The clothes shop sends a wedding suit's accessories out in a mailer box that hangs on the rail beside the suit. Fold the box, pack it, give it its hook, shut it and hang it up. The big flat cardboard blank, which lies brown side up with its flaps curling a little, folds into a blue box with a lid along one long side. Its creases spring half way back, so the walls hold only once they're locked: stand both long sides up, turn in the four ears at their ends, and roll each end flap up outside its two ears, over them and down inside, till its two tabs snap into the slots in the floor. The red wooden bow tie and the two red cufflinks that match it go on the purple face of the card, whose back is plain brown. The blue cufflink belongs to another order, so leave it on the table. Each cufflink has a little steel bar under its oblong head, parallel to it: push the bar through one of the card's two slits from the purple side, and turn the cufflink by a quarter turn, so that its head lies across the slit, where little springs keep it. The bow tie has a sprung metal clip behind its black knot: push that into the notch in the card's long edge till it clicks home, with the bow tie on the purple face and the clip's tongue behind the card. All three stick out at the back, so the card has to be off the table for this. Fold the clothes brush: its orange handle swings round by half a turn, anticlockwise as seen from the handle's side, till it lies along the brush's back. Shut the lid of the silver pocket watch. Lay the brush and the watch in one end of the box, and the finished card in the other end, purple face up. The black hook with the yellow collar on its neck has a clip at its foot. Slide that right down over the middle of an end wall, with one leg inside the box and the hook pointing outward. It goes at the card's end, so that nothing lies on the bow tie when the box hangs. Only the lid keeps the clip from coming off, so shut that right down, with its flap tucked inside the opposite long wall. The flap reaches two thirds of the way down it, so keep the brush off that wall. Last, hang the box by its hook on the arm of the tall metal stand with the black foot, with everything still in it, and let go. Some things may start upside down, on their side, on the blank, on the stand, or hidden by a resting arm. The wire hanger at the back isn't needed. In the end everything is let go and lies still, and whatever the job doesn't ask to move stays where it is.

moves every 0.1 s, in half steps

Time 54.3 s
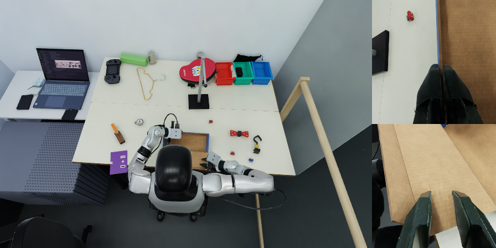C560 R520747338420552531536501593022e575689298 L496745380572562530494548413002e443728325

R514496491499480498500 L505518514459500500498
R516500492499482498500 L507520512459500500498
R518500494499482496500 L508522510461500501498
R518502494499484496500 L508520510465500502498
R515502495499486496500 L508516508469500501498
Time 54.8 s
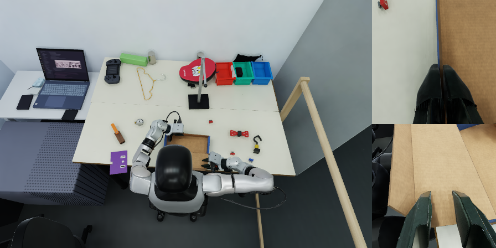C560 R522746335416552518521501598022e575688299 L498752380571570506490518402002e449723333

R514504495499488498500 L506512508475498500498
R513504497499492498500 L504506507482498500498
R513504499499494498500 L504504509484498500498
R513504499499494498500 L506502510485498501498
R512504501499494498500 L508504508485498501498
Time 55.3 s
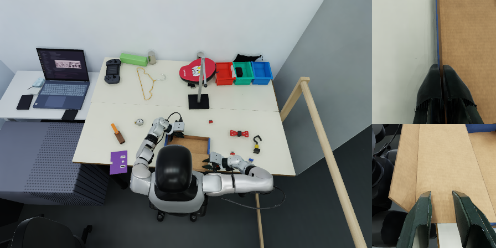C560 R522746334415551510513501599022e575689299 L499756378570571493489500401002e453720337

R512504501499494498500 L508500508490498500498
R512504501 L506494510e506478516
R512504503 L505492512e500484510
R509504504 L506492510
R509504504 L504492511
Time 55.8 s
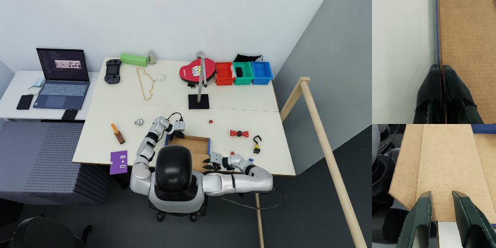C560 R523746334415551507509501600022e575690299 L499757378570571489488496401002e454717339

R509504504 L504492511
R509504504 L504492511
R506502501 L504492511
L504492511
L504492511
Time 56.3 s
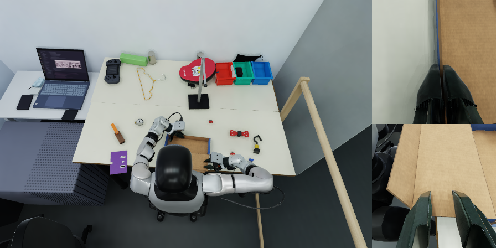C560 R524746334415553508510501599022e575689299 L499757378570570489488496401002e454717339

L504492511
L504492511
R531488499500500500514 L504492511502496500540
R562478498500500500514 L504492511502496500540
R583466505502514500508 L482464516504496499540
